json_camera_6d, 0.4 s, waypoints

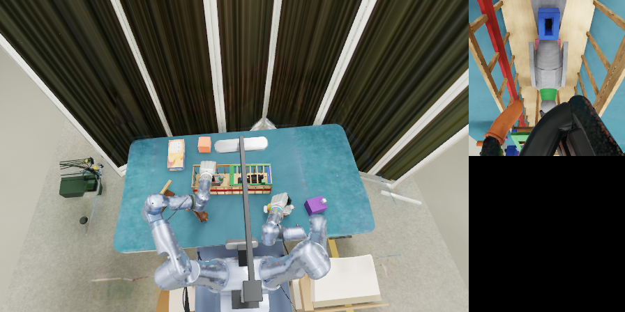R 253 278 1322, 0 59 80, 4 -80 59, 50, tips -41 87 122, -59 129 142, -43 77 79, -57 76 66, -73 78 57. L -107 106 1370, 43 45 78, 0 -86 50, 58, tips 16 85 129, 34 139 143, 30 84 80, 44 81 69, 59 84 56. Camera 1354, -2 -51 -86
{"right": {"position": [0.253, 0.278, 1.322], "rotation": [-0.999, -0.033, 0.026, 0.042, -0.803, 0.594], "gripper": 0.050, "thumb": [-0.041, 0.087, 0.122], "index": [-0.059, 0.129, 0.142], "middle": [-0.043, 0.077, 0.079], "ring": [-0.057, 0.076, 0.066], "little": [-0.073, 0.078, 0.057]}, "left": {"position": [-0.107, 0.106, 1.370], "rotation": [-0.902, 0.217, 0.373, -0.001, -0.865, 0.502], "gripper": 0.058, "thumb": [0.016, 0.085, 0.129], "index": [0.034, 0.139, 0.143], "middle": [0.030, 0.084, 0.080], "ring": [0.044, 0.081, 0.069], "little": [0.059, 0.084, 0.056]}}

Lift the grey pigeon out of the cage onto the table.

{"right": {"position": [0.255, 0.266, 1.304], "rotation": [-0.999, -0.037, 0.031, 0.048, -0.806, 0.590], "gripper": 0.002, "thumb": [-0.041, 0.087, 0.122], "index": [-0.059, 0.129, 0.142], "middle": [-0.043, 0.077, 0.079], "ring": [-0.057, 0.076, 0.066], "little": [-0.073, 0.078, 0.057]}, "left": {"position": [-0.108, 0.108, 1.376], "rotation": [-0.904, 0.211, 0.371, 0.005, -0.864, 0.504], "gripper": 0.064, "thumb": [0.016, 0.085, 0.129], "index": [0.034, 0.139, 0.143], "middle": [0.030, 0.084, 0.080], "ring": [0.044, 0.081, 0.069], "little": [0.059, 0.084, 0.056]}}
